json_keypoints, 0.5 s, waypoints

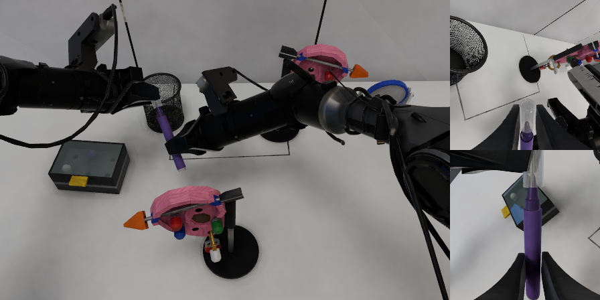R 407 87 127, 10 83 -55, 72 -44 -54, 14. L 465 130 188, 47 -70 -54, -28 -70 66, 15. Camera 2 0 623, 62 0 -78, -1 -100 -1
{"right": {"points": [395.6, -12.7, 192.8, 395.1, 94.6, 136.4, 419.6, 79.6, 118.0]}, "left": {"points": [409.3, 214.3, 253.0, 460.6, 118.1, 199.9, 470.3, 142.2, 176.9]}}

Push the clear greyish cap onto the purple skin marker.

{"right": {"points": [395.7, -12.8, 192.6, 400.3, 91.4, 132.3, 414.7, 82.6, 121.6]}, "left": {"points": [398.0, 208.6, 242.6, 451.6, 117.6, 184.9, 457.2, 131.5, 171.6]}}
